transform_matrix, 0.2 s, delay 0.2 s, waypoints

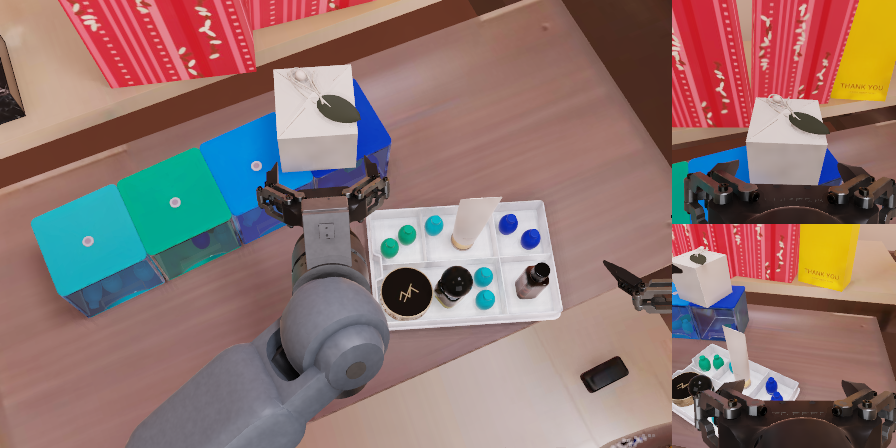R 300 -331 210, 78 23 -58, 28 -96 0, 103. L 501 -1 226, 82 -19 -54, -22 -98 1, 103. Camera 114 98 1044, 34 -11 -93, -29 -96 0
right matrix: 0.557 0.279 0.782 0.300 0.161 -0.960 0.228 -0.331 0.815 -0.001 -0.580 0.210; gripper: 0.103
left matrix: 0.529 -0.218 0.820 0.501 -0.106 -0.976 -0.191 -0.001 0.842 0.014 -0.539 0.226; gripper: 0.103

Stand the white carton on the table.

left matrix: 0.535 -0.224 0.815 0.509 -0.115 -0.974 -0.193 -0.001 0.837 0.009 -0.547 0.224
